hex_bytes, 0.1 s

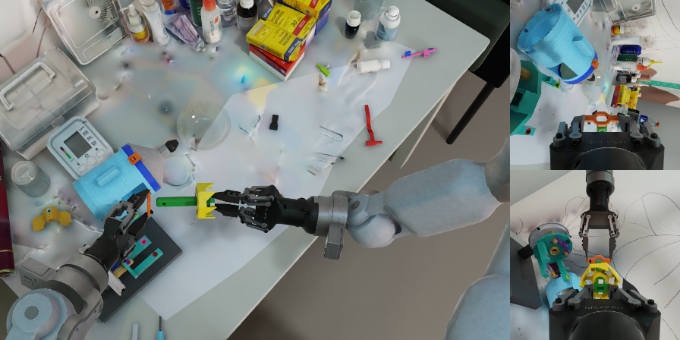R -77 1091 347, -99 -5 13, 11 -84 53, 22. L -198 1068 334, 35 52 78, 11 -85 52, 54. Camera 1280, 0 94 35, 100 0 0

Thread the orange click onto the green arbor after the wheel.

800800800800800800FFF800800800800800800DEA
